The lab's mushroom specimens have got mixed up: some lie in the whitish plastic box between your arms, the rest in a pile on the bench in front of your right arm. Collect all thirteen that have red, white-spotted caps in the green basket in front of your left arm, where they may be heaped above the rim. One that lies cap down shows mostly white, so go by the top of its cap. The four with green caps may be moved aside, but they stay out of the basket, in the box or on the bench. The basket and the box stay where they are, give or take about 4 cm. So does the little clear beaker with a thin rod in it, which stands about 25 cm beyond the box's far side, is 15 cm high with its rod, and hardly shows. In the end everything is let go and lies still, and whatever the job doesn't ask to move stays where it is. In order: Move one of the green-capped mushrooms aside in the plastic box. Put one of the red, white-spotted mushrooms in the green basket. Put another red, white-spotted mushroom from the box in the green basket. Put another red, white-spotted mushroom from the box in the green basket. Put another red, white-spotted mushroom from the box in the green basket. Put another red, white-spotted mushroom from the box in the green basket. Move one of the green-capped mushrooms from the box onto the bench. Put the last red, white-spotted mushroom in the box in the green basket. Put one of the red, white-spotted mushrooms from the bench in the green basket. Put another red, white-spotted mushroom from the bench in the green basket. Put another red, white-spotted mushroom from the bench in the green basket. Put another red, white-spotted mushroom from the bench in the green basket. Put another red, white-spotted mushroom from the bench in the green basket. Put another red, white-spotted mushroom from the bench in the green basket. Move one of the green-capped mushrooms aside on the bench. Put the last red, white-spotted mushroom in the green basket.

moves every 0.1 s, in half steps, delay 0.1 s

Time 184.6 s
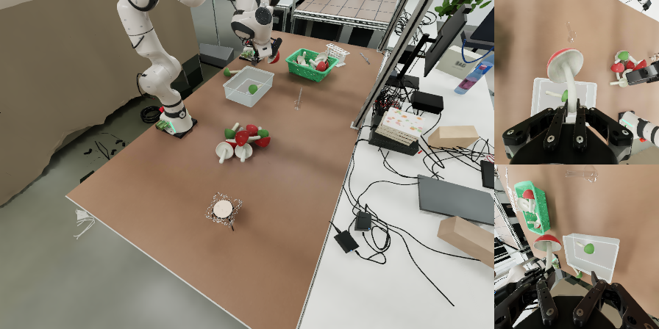C554 R511639544498578563454555430080e400548496 L520644583499594465457468416020e509550721

R485530405483474496500 L560504596507506500490
R488530404483474496500 L560506594506506502490
R488530404483474496500 L557506594508506503490
R490532404483474496500 L557508594508506503490
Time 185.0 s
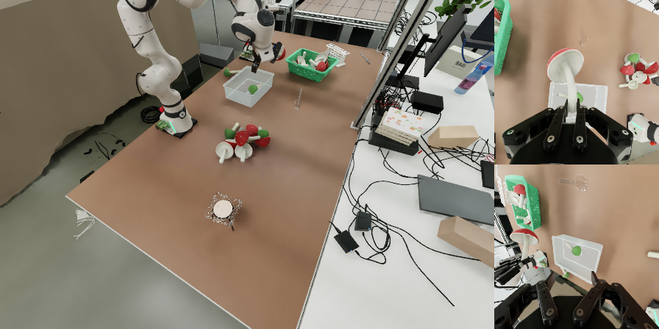C554 R509643530493583556463550421080e400548494 L530645594501595469457473414020e508550728

R492532405483474496500 L558508593507508504490
R494534406485474497500 L556508591507508504490
R494536406485474497500 L556508591507508504490
R494536406488476497500 L555508590507508504490
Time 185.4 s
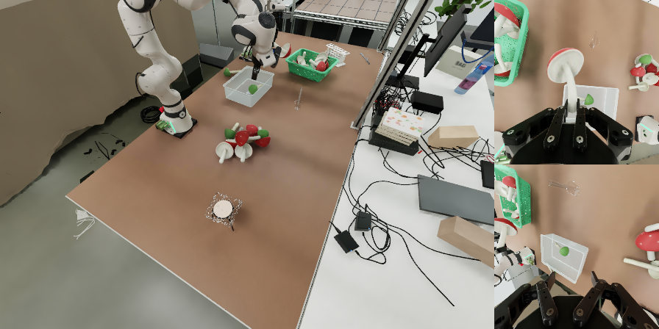C554 R507647516490587548474544414080e401548492 L541646605500596474457476413020e507551733

R494536406488476497500 L553510589506508502490
R494536406488476497500 L554510588506508502490
R492538405487476498500 L554512588506508502490
R492538405485474497500 L556512589506508502490
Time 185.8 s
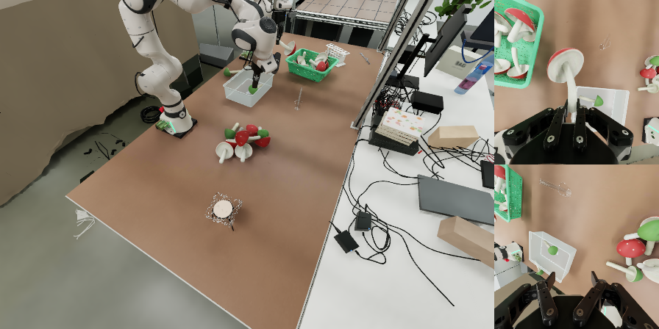C554 R505652502488590542484540410080e402548490 L551647615500597477457480412020e506552737

R492540405483472496500 L556514589506508502490
R492540405482470495500 L554514588506508502490
R495540405482470495500 L552514586506508502490
R498542404480470494500 L552514584506508502490
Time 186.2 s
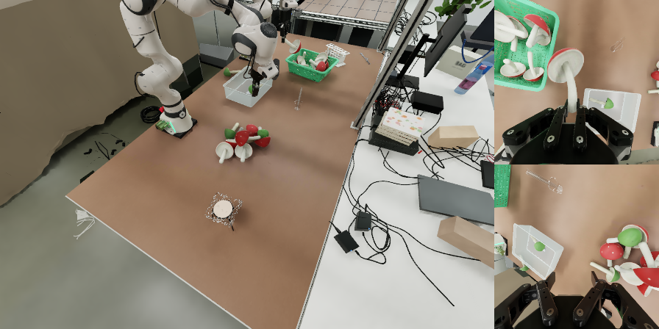C554 R503656489484593533496533406080e404549488 L561648626500598481458483411020e505553740

R500544403481472492500 L552516584508508503490
R500548403481472492500 L550516583508510503490
R499548402481472492500 L550518583508510503490
R499548402481472492500 L550518580506510502490
